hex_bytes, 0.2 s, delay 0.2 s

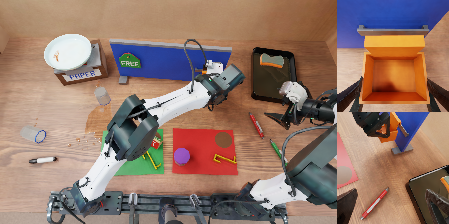R 358 618 347, -54 62 57, 53 -27 80, 94. L 158 689 452, 7 76 65, 100 -2 -9, 76. Camera 799, 1 89 45, 100 -1 0

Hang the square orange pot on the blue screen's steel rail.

80080080080080080000583A80F82B7E68277FEA02
